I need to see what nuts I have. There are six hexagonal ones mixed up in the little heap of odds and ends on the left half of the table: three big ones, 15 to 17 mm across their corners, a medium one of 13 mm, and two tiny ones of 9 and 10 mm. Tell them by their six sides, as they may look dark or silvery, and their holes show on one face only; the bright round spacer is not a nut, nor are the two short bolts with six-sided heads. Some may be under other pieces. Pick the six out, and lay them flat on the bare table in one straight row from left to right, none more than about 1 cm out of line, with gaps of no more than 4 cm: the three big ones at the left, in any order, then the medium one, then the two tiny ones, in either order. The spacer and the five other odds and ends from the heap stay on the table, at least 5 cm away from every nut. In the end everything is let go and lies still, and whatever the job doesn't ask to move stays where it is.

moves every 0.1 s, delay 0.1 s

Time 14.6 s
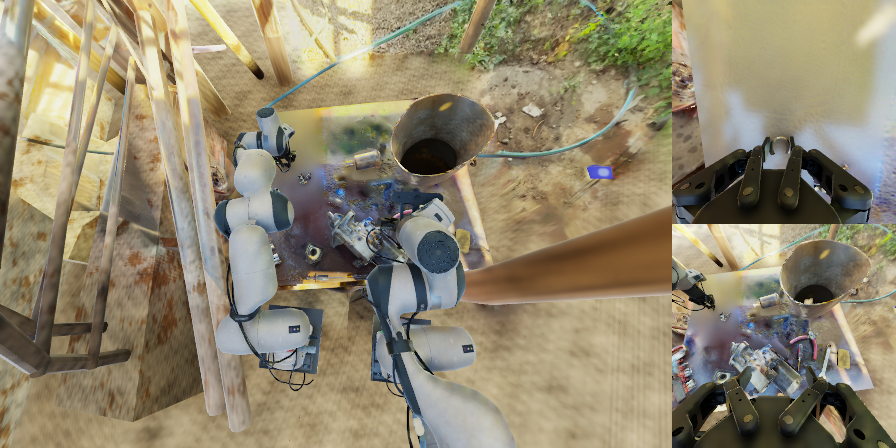C570 R547684317504587549600500493089e559637165 L428777426499600500600501506039e439668314

L503499504499497499500
L503491503499497499500
L503482502499497499500
L506477494499500499500
L509475485499502499500
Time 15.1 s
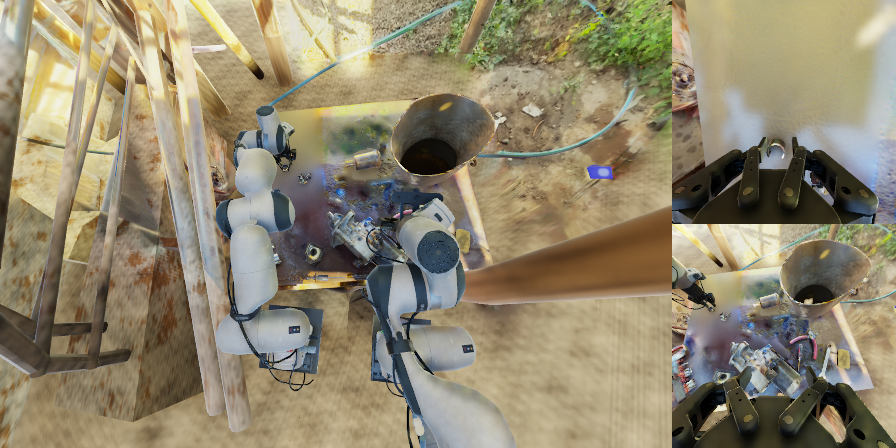C570 R547684317504587549600500493089e559637165 L428776428500600501600500508046e440668314

L514477469498503499460
L518480454498504499460
L517484453498504499460
L518488447499505499467
L519491443499505499476
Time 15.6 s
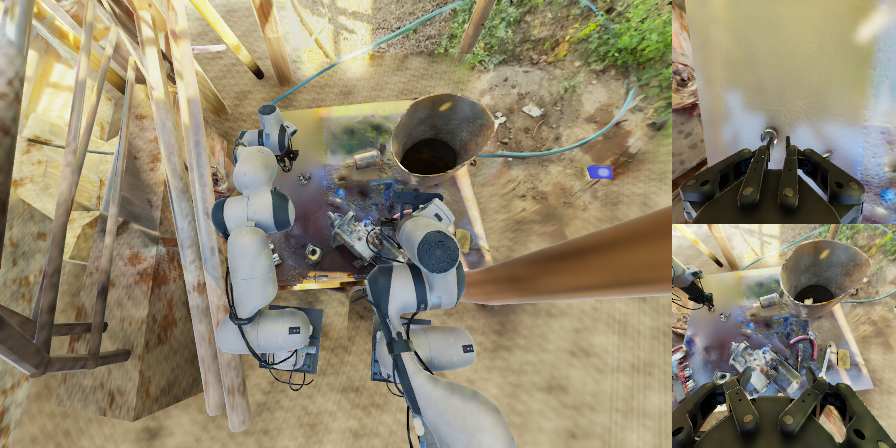C570 R547684317504587549600500493089e559637165 L433771422500600500600500505019e441659311

L520493440500505499485
L522495437500506499494
L523495437500507500500
L520495444500506500500
L516499450500507500500
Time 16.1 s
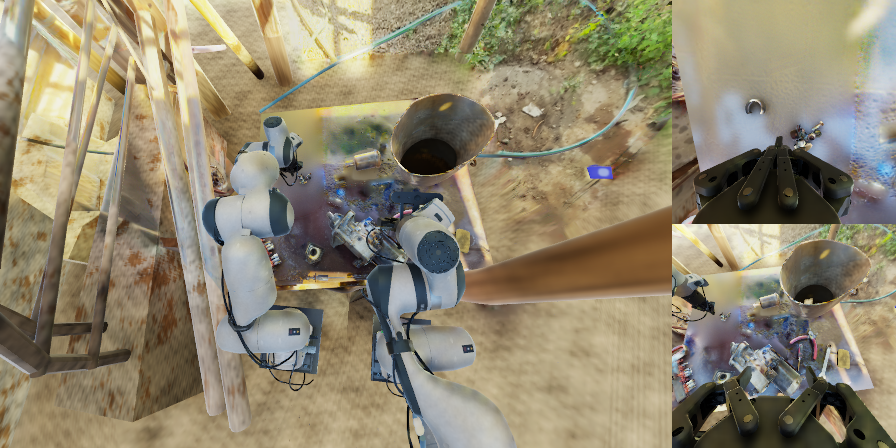C570 R547684317504587549600500493089e559637165 L440772406500600499600500501000e444645304

L513503457501507500500
L508502466501506500500
L505505474501506500500
L503506481501507500500
L502506486501507500500
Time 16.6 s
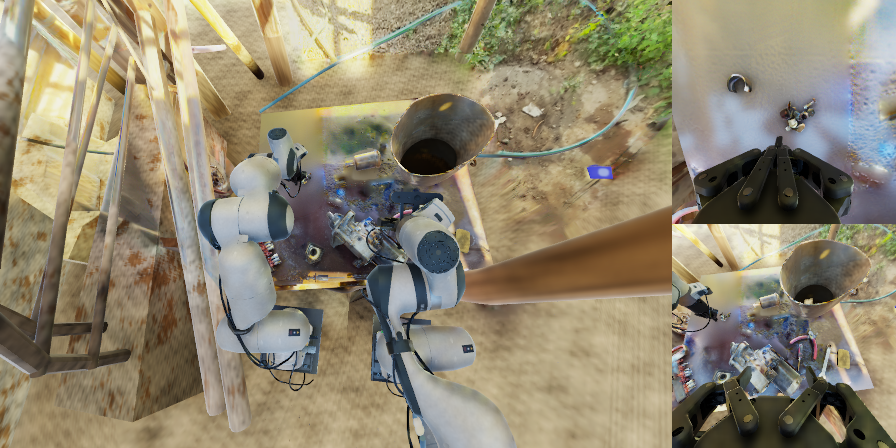C570 R547684317504587549600500493089e559637165 L443775398500600499600500497000e445640300

L502505489501505500500
L502503491501504500500
L502501492501504500500
L502500493501503500500
L502499493501503500500
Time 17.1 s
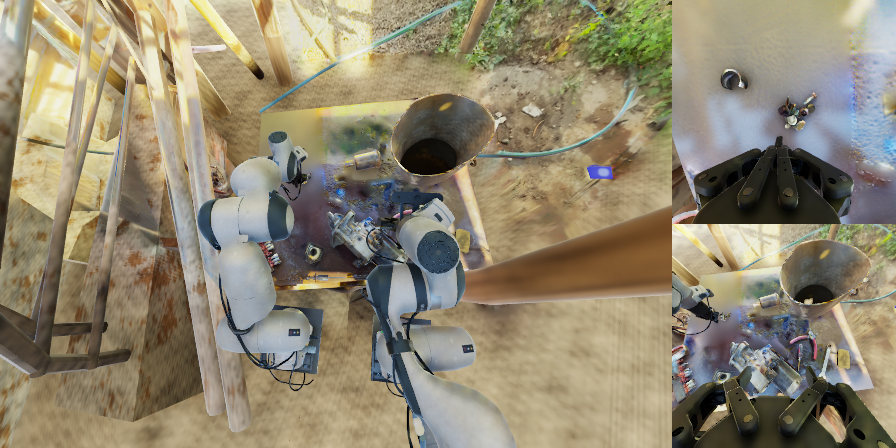C570 R547684317504587549600500493089e559637165 L443777396500600499600500494000e445640300

L502502494501503500500
L502504494500503500500
L501506494
L500507496
L499507497
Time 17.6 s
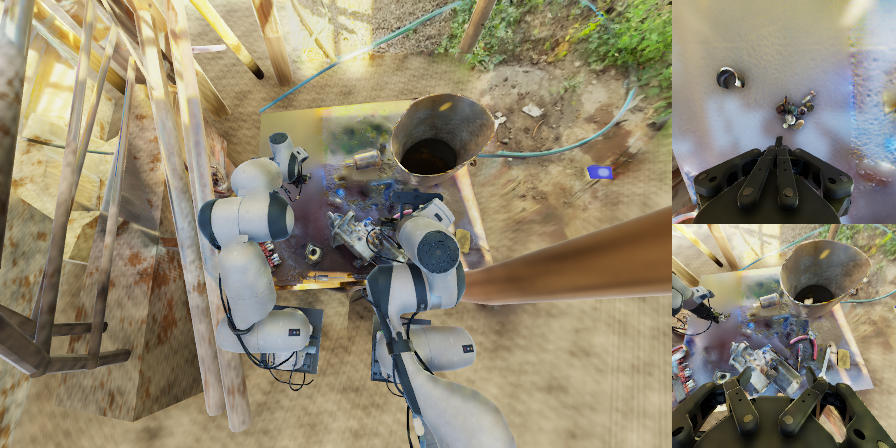C570 R547684317504587549600500493089e559637165 L444778396501600499600499494000e445641301

L499507497
L499506497
L499505497
L499503498
L499502498
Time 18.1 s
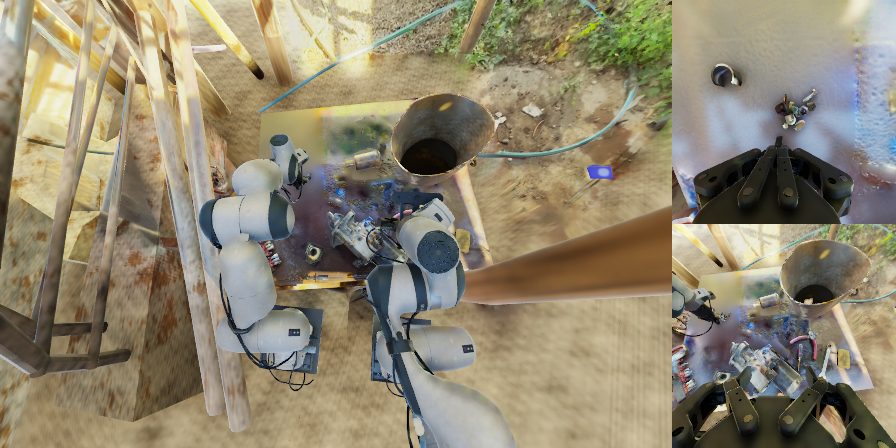C570 R547684317504587549600500493089e559637165 L444780395501600499600499494000e445642301

L499501498
L499501498
L499501498
L499501498
L500500497
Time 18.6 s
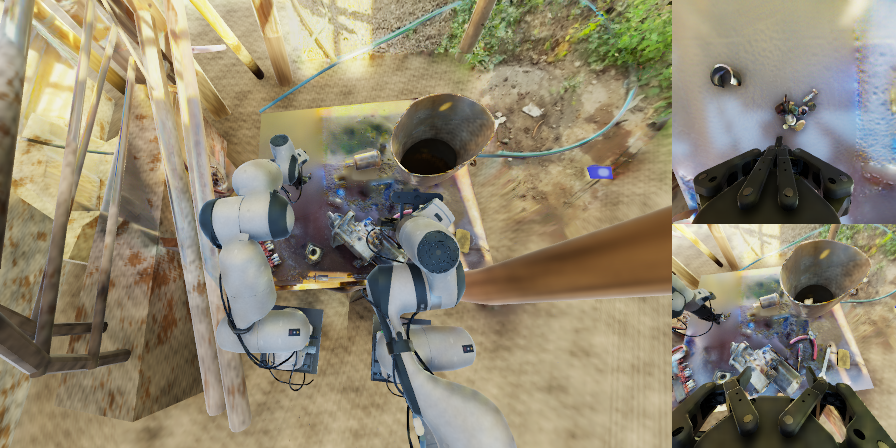C570 R547684317504587549600500493089e559637165 L444780395500600499600500492000e445642301

L500500498
hold
L500498499
L500498499
L500498499
L500498499
L500498499
L500498499
L500498499
L500498499
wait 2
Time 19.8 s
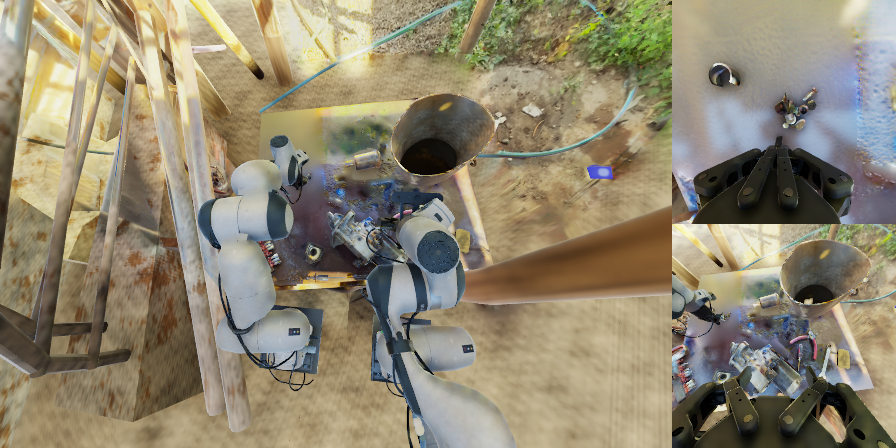C570 R547684317504587549600500493089e559637165 L444780395500600499600500492000e445642301

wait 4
L503500504
L505500509
L508500513
L509500517
L510501520
